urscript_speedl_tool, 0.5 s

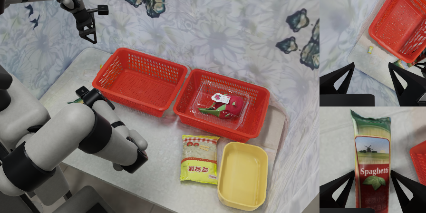R -262 1080 789, -26 92 31, 72 -3 70, 90. L -277 898 1085, 31 95 1, 19 -5 -98, 89. Camera 1101, 0 79 61, 100 0 0

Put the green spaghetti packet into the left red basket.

speedl(in_tool([0.004, -0.003, -0.010, 0.00, 0.00, 0.00]), a=5) # right
rq_move(17) # right
speedl(in_tool([0.000, 0.000, 0.000, 0.00, 0.00, 0.00]), a=5) # left
rq_move(2) # left
